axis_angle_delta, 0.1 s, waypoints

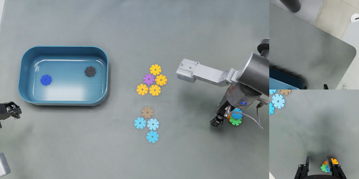R 316 -187 46, -10 7 -99, 86 -49 -12, 40. L 269 327 123, 0 0 -100, -46 89 0, 40. Camera 147 -3 864, 27 4 -96, 4 -100 -3

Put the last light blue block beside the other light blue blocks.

right position: 0.9 -6.0 -0.8; rotation: 0.02 0.16 -0.99 8.4; gripper: 4.1
left position: 0.0 0.0 0.0; gripper: 4.1
